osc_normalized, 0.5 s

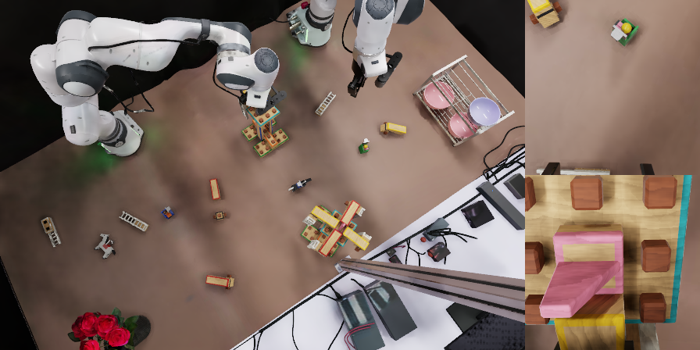R 231 28 260, -23 -2 -97, 11 -99 0, 32. L 443 344 340, 18 4 -98, 38 -92 4, 49. Camera 724 -233 1329, -19 12 -97, 53 85 0

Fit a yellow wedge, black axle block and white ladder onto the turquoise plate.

[0.060, -0.010, -0.009, -0.010, 0.065, 0.000, 1.00, 0.000, 0.000, 0.000, 0.000, 0.000, 0.000, -0.10]
